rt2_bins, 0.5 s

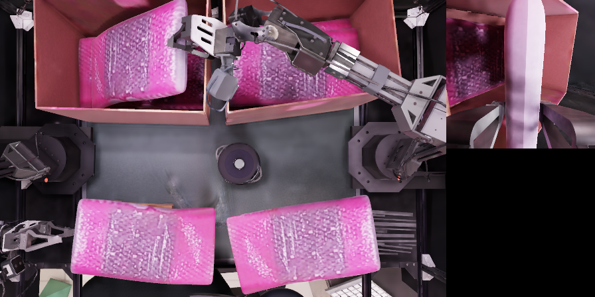R 232 88 300, 4 81 -59, -1 59 81, 32. L -203 412 120, -8 -100 -1, -1 -1 100, 53. Camera 8 -2 921, 2 0 -100, -1 -100 0

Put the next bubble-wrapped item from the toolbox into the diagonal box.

0 128 128 127 127 128 129 255 128 128 128 128 128 128 0
